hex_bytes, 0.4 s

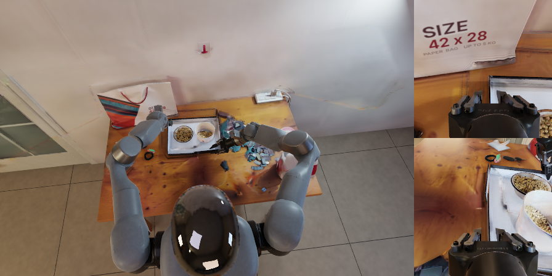R -7 1273 638, -75 66 -2, -12 -10 99, 28. L -277 1280 829, 1 87 49, 100 -6 8, 29. Camera 1303, -2 87 49, 100 3 0

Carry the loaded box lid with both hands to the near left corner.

7FD7FD872800800800B8C7FE7FF7F6800800800B90
